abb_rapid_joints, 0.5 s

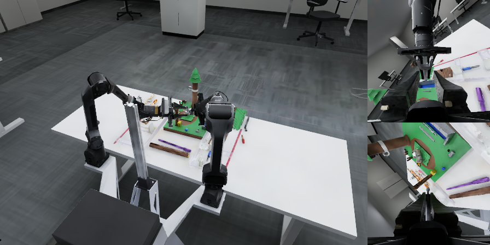R joints 18 92 -56 59 37 31, 335 -73 190, 31 70 -64, -68 -31 -66, 10. L joints -37 96 -36 29 -53 22, 296 -42 211, 50 -85 -12, -68 -31 -66, 32. Camera -614 -423 926, 72 31 -62, 38 -92 -1
T_ROB_R: MoveAbsJ [17.5,91.8,-56.3,58.9,37.2,31.1], vmax, fine, tool0;
T_ROB_R: g_MoveTo 9.9;
T_ROB_L: MoveAbsJ [-37.0,96.1,-36.5,28.5,-53.5,22.5], vmax, fine, tool0;
T_ROB_L: g_MoveTo 32.3;

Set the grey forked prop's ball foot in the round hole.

T_ROB_R: g_MoveTo 0.0;
T_ROB_L: MoveAbsJ [-38.4,98.6,-40.2,25.9,-51.7,23.5], vmax, fine, tool0;
T_ROB_L: g_MoveTo 31.6;
